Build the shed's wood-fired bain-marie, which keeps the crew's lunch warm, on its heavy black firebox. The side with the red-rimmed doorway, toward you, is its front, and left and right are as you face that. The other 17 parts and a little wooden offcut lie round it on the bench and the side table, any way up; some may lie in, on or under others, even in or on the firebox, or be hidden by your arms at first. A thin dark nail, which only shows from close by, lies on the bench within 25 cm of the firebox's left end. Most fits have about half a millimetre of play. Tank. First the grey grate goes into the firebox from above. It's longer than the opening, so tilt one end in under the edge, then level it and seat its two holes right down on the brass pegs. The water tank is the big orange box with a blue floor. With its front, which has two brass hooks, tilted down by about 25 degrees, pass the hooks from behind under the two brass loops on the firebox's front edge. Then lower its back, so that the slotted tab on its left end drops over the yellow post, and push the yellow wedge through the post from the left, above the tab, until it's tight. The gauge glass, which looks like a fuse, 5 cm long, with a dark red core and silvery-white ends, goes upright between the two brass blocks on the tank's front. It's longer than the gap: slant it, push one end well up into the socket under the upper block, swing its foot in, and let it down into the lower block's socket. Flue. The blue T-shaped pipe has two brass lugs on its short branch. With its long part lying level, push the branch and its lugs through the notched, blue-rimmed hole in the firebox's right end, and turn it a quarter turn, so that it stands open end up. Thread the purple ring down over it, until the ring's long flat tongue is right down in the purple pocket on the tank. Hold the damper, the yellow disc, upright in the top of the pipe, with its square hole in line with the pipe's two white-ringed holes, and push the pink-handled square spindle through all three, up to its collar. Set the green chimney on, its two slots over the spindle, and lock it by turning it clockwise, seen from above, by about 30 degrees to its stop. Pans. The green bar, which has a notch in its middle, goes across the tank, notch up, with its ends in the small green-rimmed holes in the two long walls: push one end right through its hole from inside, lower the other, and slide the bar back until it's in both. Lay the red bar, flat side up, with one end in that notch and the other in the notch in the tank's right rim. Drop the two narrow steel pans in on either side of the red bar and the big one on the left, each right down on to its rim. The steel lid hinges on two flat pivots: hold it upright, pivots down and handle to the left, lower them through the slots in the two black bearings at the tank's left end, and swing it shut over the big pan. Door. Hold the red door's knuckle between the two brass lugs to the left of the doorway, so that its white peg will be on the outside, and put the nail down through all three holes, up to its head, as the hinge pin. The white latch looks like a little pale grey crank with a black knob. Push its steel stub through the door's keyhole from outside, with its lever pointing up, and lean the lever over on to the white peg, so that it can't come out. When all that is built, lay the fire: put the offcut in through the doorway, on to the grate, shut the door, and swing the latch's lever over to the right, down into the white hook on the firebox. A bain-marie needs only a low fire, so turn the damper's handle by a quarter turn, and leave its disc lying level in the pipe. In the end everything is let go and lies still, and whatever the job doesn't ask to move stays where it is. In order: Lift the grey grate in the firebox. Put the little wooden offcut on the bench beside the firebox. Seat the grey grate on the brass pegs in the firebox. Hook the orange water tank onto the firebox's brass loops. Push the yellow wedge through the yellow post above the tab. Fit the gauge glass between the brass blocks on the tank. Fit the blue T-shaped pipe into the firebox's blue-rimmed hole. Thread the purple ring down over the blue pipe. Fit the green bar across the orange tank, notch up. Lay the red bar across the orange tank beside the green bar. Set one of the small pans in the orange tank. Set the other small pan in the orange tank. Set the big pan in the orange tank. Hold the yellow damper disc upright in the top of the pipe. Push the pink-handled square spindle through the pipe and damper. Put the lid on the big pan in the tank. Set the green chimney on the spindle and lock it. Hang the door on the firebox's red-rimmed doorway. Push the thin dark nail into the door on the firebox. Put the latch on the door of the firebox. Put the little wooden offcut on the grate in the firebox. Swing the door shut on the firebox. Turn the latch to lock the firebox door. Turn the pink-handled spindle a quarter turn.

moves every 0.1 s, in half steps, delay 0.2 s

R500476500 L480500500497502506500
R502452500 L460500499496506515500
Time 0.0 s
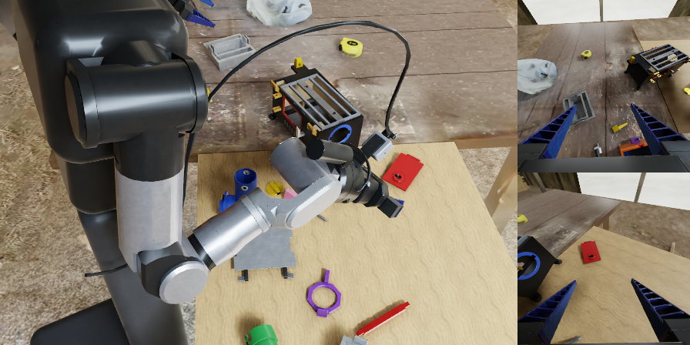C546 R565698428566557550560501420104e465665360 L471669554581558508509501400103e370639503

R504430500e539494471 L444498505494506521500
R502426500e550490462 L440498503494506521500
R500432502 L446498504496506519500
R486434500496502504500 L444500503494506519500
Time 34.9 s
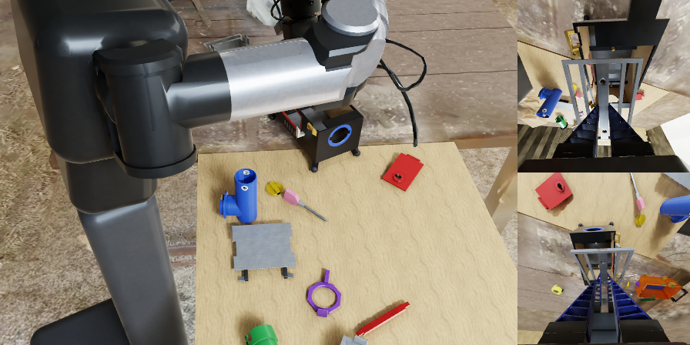C546 R534665481492598516410500456029e528598402 L530680490514595470590501544018e455614525

hold
R492482487507504509500 L519502506498500498490
R485464476514510520500 L536506512
R486456467519512526500 L531520508
R482454466521512526500 L517534508
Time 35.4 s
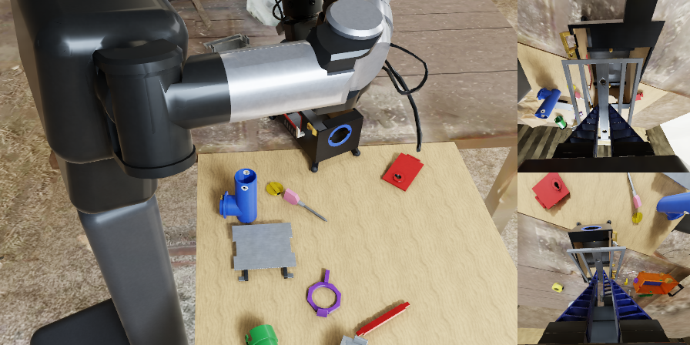C546 R533663480489598518410498457029e529598400 L531680491514594470590501544018e455614524

R482454464523514525500 L505526505
R480454466523512525500 L500508500
R489474479512506515500
R492478483510506513500 L500500496
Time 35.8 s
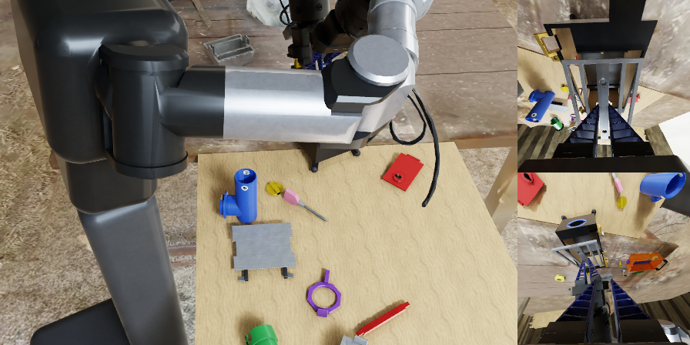C546 R529652472472589537407485466029e534601381 L535684493515594470590500545018e459615521

R486472480514508516500 L500500496
R491474477514508516500 L500500496
R492484487507504511500 L500502496
R495486491507504507500 L500502496
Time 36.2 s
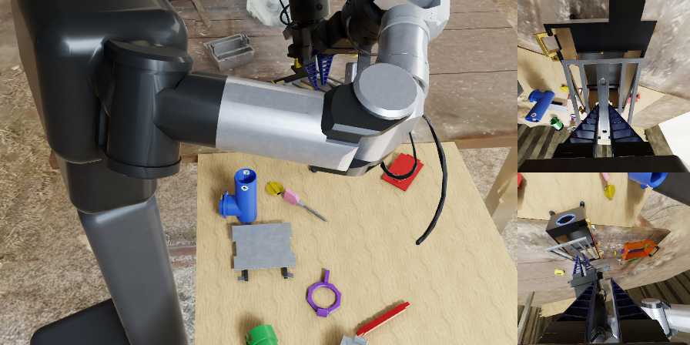C546 R527646468465581547407477470029e534603370 L536684493515594470589500545018e459615521

R493484491507504507500
R497488490505504507500
R495490493505502507500e496514486
R497492494505502505500
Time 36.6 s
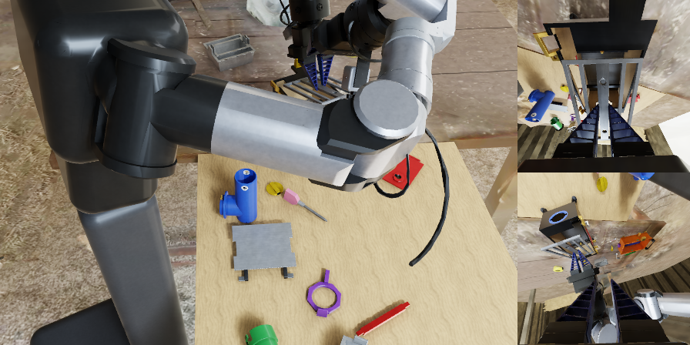C546 R526643465461576552408473471029e534605365 L536684493515594470590500545018e459615520

R495492495504502504500
R495492495504502504500
R497492494503502506500
R498496496
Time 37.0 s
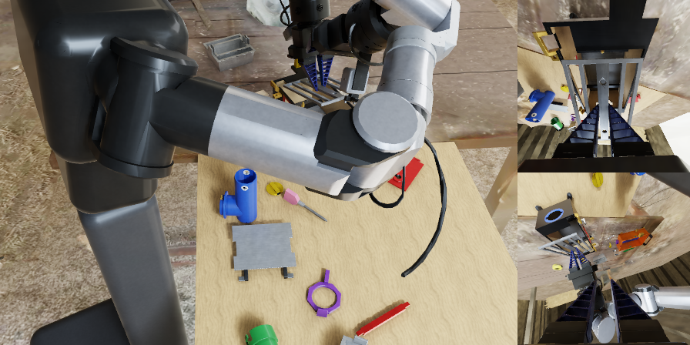C546 R525641464460573555409471472029e533606362 L536685493515594470590500544018e459615520

hold
hold
hold
hold
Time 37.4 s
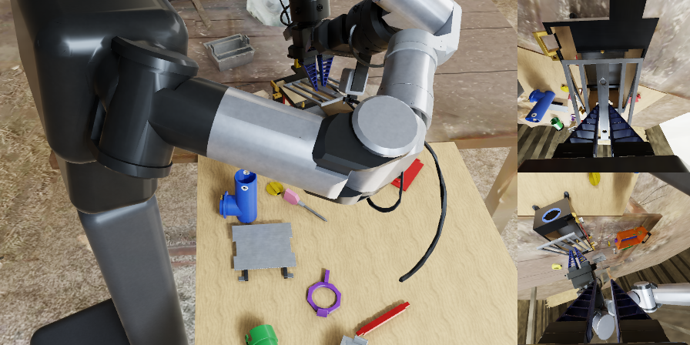C546 R525640464459572556409469472029e533607361 L536685493514594470590500544018e459615520

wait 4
L498514500
L498530500
L496538504
L493534511
L490524519
L487518526500496500490
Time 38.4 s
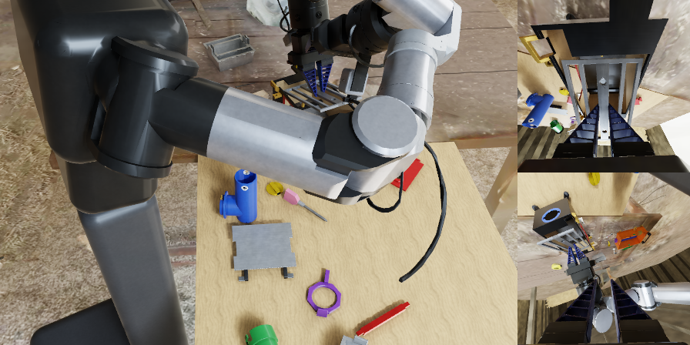C546 R525640464459572556409469472029e533607361 L535689493515594470590500544018e459618520

L487520530
L487524526
L493530513500500500490
L496534504502500502490
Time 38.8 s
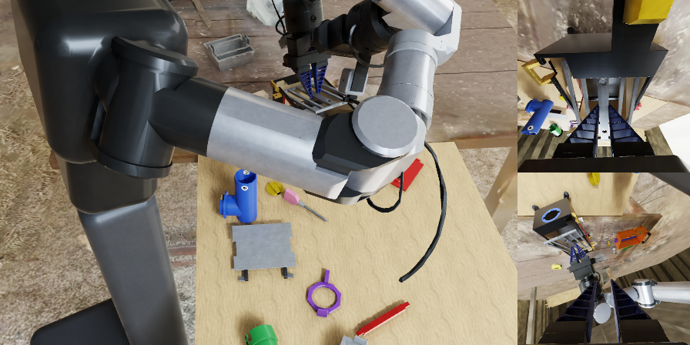C546 R525640464459572556409469472029e533607361 L533694498515594470590500544018e457619521

L498522498
L500520500504500504490
L502522502508498503490
L502518498508498503490
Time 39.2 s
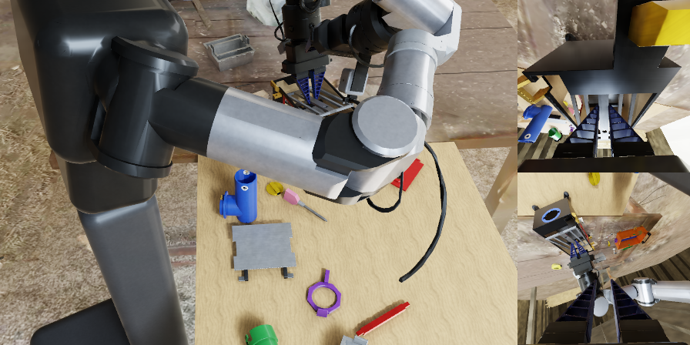C546 R525640464459572556409469472029e533607361 L532699499514595472590500544018e458621519

L502512496515500508490
L503508492521500512490
L505504491519502510490
L504506496517500508490
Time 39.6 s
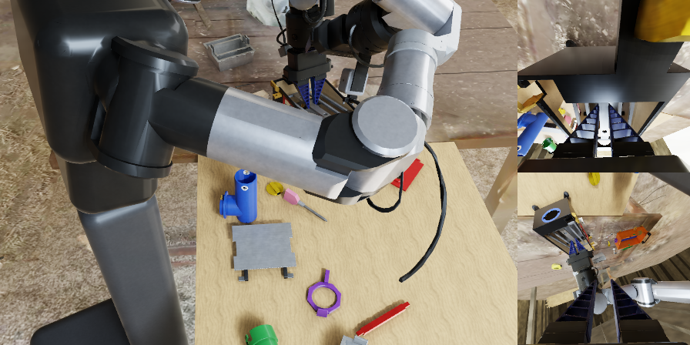C546 R525640464459572556409469472029e533607361 L533703499509598481589500545018e461621516

L504506496517498508490
L503504494517500508490
L503502494517500508490
L502502496511500505490
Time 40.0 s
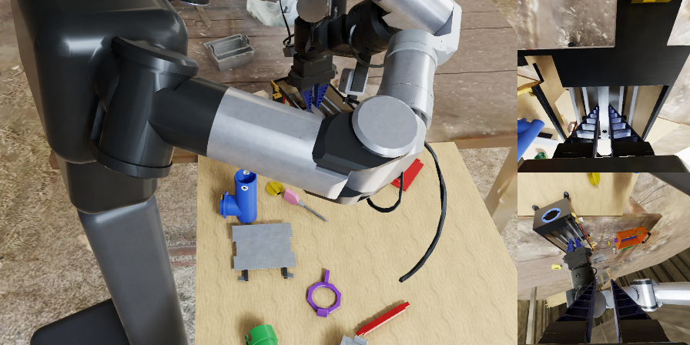C546 R525640464459572556409469472029e533607361 L533704498503600493589500545018e466620511

hold
L500500504
hold
hold
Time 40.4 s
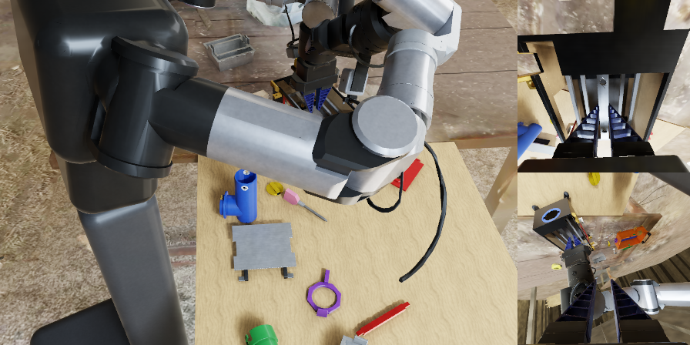C546 R525640464459572556409469472029e533607361 L534704497500600500590500544018e470619507

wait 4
L498504500
L498508500
L498510500
L498510500
L498508502
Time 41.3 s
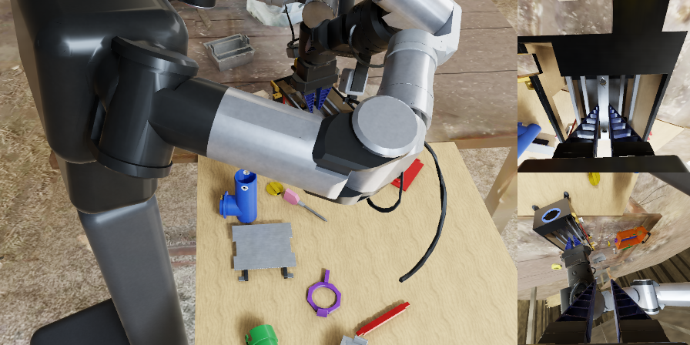C546 R525640464459572556409469472029e533607361 L534705497500600501589500545018e470619507

L498506500
L498506500
L498504500
hold
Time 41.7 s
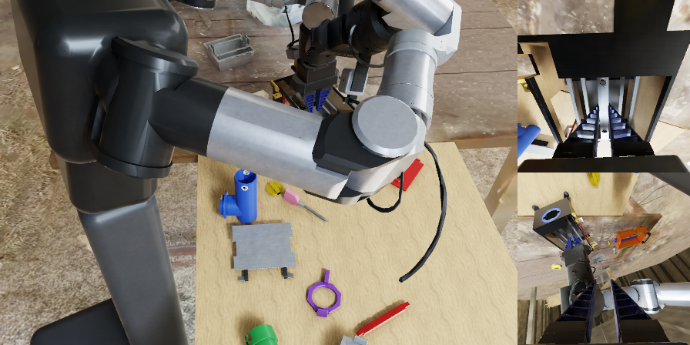C546 R525640464459572556409469472029e533607361 L534705497500600501589500545018e470619506

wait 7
L500502500
L500504500
L500508500
L500508500
L500506498
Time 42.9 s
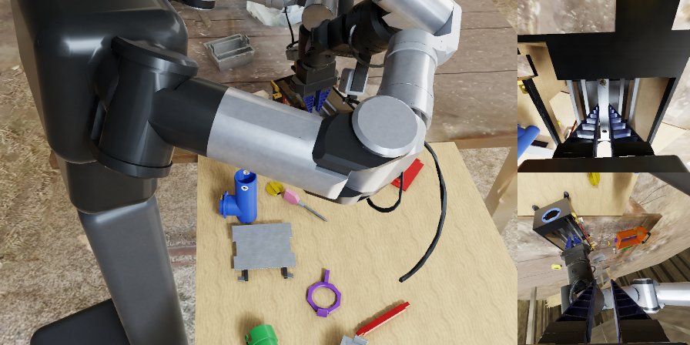C546 R525640464459572556409469472029e533607361 L534706497500600501589500545018e470620506

L500506498
L500506498
L500506500
L500506500
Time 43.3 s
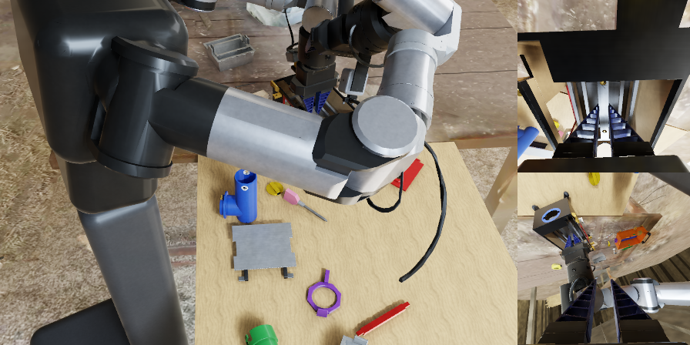C546 R525640464459572556409469472029e533607361 L534707497500600501589500545018e470620506

L500508500
L500508500
L500506500
L500506500
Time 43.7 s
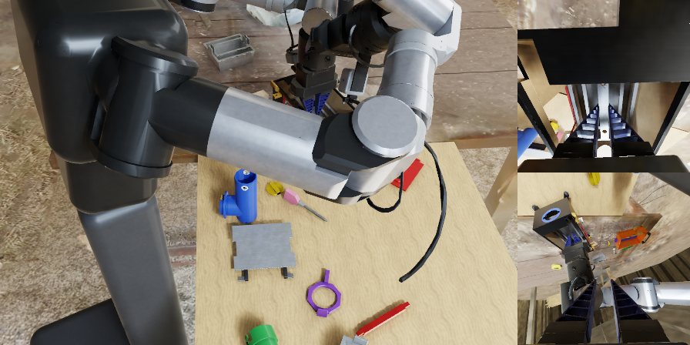C546 R525640464459572556409469472029e533607361 L534709497500600501589500545018e470621505

L500504500
L500504500
L500500500
hold
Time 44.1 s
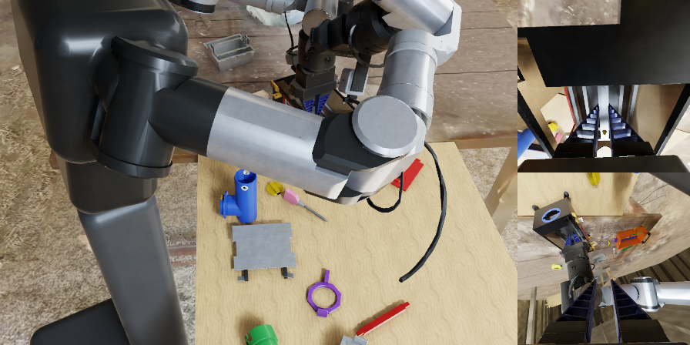C546 R525640464459572556409469472029e533607361 L534709497500600501590500545018e470621505

L500498500
hold
L500500500500500500519
L500500500500500500519
L500500500500500500515
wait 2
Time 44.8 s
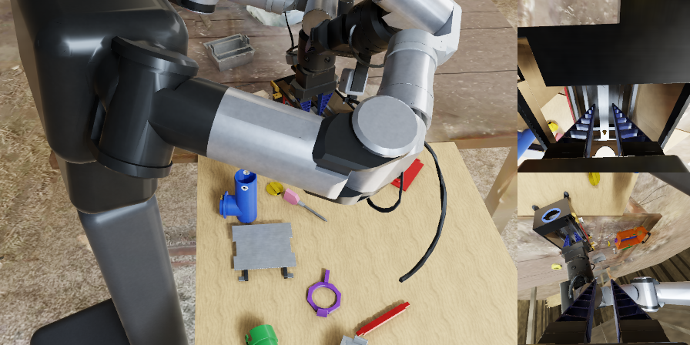C546 R525640464459572556409469472029e533607361 L534709497500600501590500544034e470621505

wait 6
R500508498503510512500 L500476500
R500514496507520521500 L500452500
R499518494507522523500 L506432497
R498514496506518519500 L505426495
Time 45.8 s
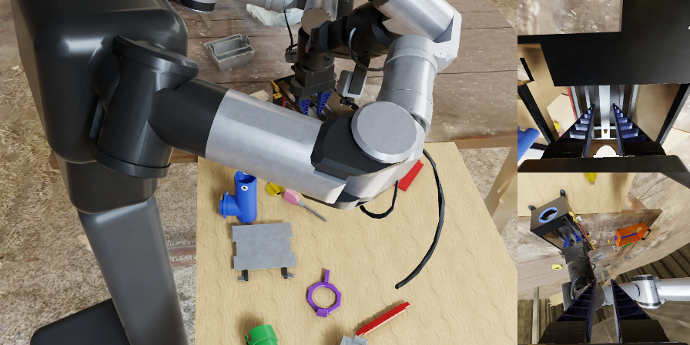C546 R525641464458568559410464476029e532608359 L533707497499600501590500544036e470620506

R498512496506516515500 L505432495
R498512496506516517500 L486440498500492500500
R495512495506516519500 L466442500500484502500
R497512494504514518500 L464450500500488502500
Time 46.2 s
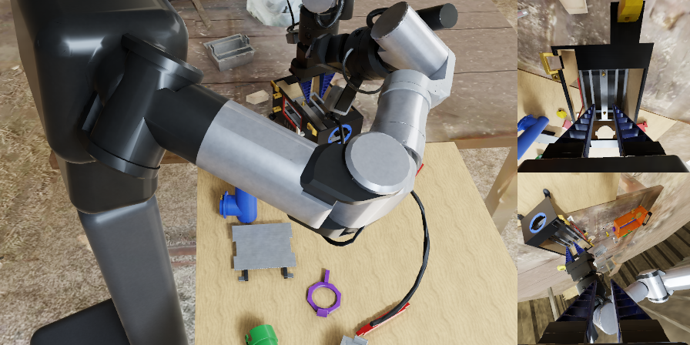C546 R525643463457560567412454486029e529613352 L533695497499600501590500544036e469614510

R498512496504516518500 L453468497500484502500
R500512498506518517500 L438480501502476504500
R498512496506514515500 L438488501503480506500
R498512496504514518500 L439490499500480504500
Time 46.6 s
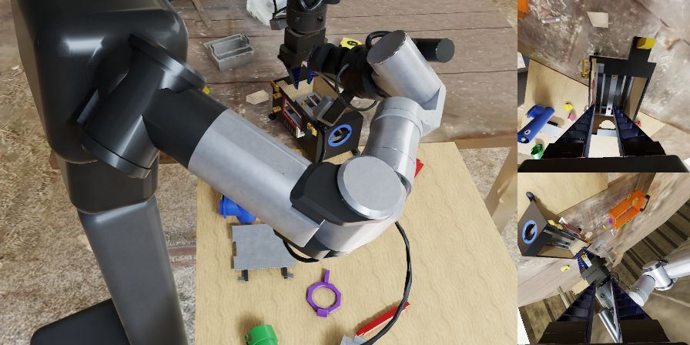C546 R524646462459551576419442495029e525618346 L523685498497600502581501558036e462610519

R498512496504518520500 L434492502500474504500
R497512494506516517500 L440494501500478504500
R497512494506514517500 L439496499500480504500
R500512496506516519500 L432498502501476506500
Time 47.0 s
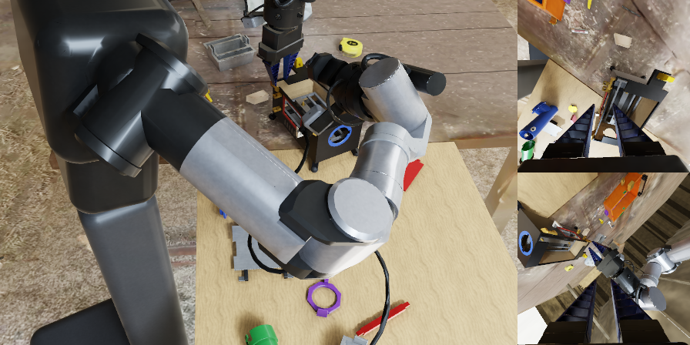C546 R524648462462542582427432502029e521622341 L510683499493600502570503572036e454610526

R498510498504516516500 L440500501501478506500
R496512496504516516500 L440502501502478504500e464482522
R496512496506516517500 L432504502502476504500e456478523
R498512496506514517500 L438504503503480506500
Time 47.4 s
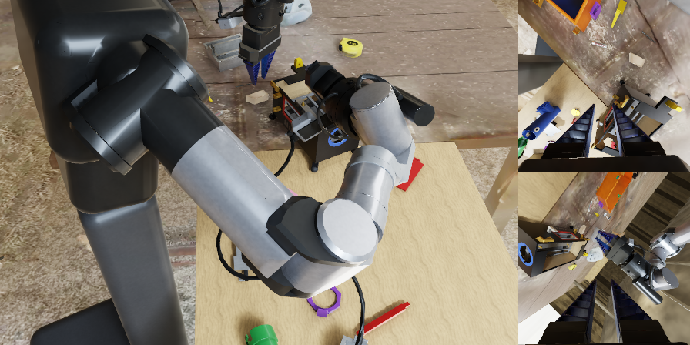C546 R524651461467535588437423507029e517625336 L497683500490599502556504583036e446609531

R498510496506514517500 L438508501501478506500
R500512496506518519500 L432510504501474506500
R498512496504516518500 L438508503501478506500
R496510496504514518500 L440510501500478504500
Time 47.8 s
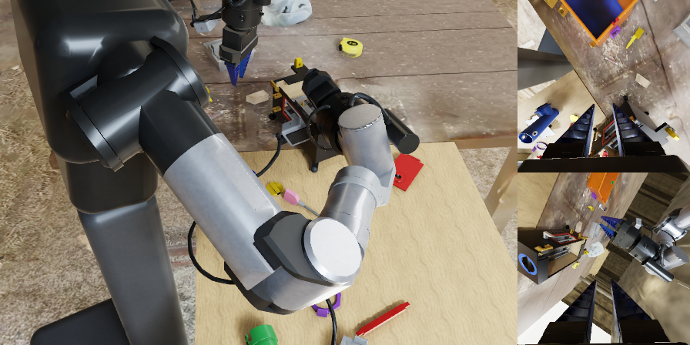C546 R524653460474527593448415510029e512629333 L484684501486599502540504592036e437606535

R498510498506516519500 L436512502502476504500
R498512498506516517500e467528490 L440512503502478504500
R498512496506516517500 L440514501500478504500
R498510496506516517500 L432518502501476506500
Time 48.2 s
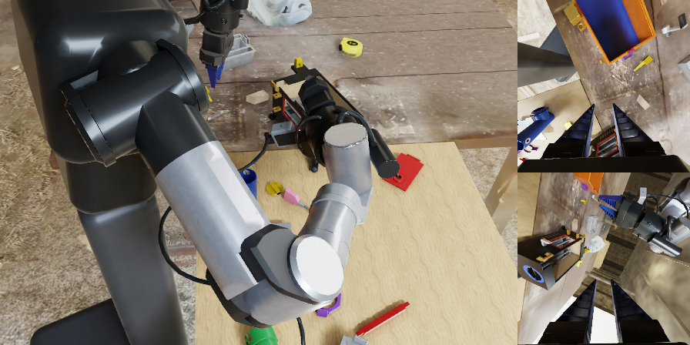C546 R524655459482521596461409512029e506633330 L471686502483599500523504597036e428604538

R498510496506514517500 L436518503501478506500
R498510496506516517500 L438522503503478506500
R500512496506518517500 L434526504503474506500
R496510496506514517500 L434526500501476506500
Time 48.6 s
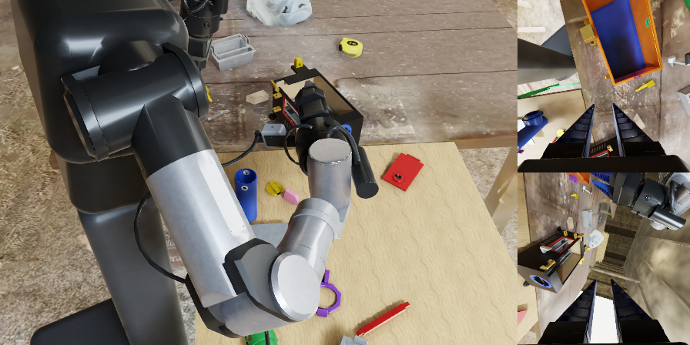C546 R524657459489515598473405512029e500637328 L460689502480598498508504600036e419602539

R498512498504514518500 L436526502501478506500
R500512498504518520500 L436528502501478506500
R496510496506516517500 L438528503501478506500
R496512496506516519500 L448522502501482506500e465500496
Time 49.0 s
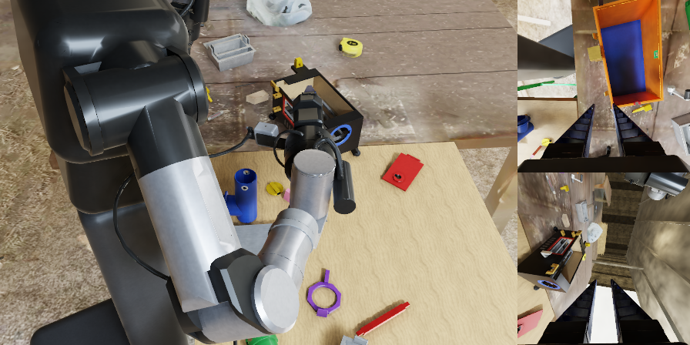C546 R524660458502511599488401511029e492641327 L446695503477597496488502599036e410599539

R500512496506516519500 L458518501500486504500e471502495
R496512496506514517500 L470514500502488502500
R498514496506518519500 L486506500500492502500
R498516496507522523500 L496502498
